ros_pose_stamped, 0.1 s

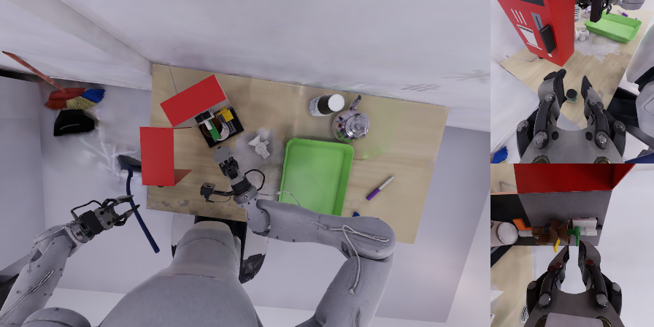R 349 -2 247, 82 58 -3, 3 0 100, 16. L 138 271 221, 53 -79 -30, -83 -56 0, 24. Camera 435 -65 912, -18 -3 -98, 11 -99 1
right_pose: {position: {x: 0.3492, y: -0.0018, z: 0.2472}, orientation: {x: 0.336, y: 0.634, z: 0.621, w: 0.315}}
right_gripper: {position: 0.0157}
left_pose: {position: {x: 0.1383, y: 0.2712, z: 0.2210}, orientation: {x: 0.712, y: -0.380, z: 0.520, w: 0.279}}
left_gripper: {position: 0.0241}

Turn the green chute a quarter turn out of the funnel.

right_pose: {position: {x: 0.3560, y: -0.0051, z: 0.2468}, orientation: {x: 0.333, y: 0.624, z: 0.626, w: 0.328}}
right_gripper: {position: 0.0160}
left_pose: {position: {x: 0.1383, y: 0.2712, z: 0.2211}, orientation: {x: 0.712, y: -0.381, z: 0.520, w: 0.279}}
left_gripper: {position: 0.0236}
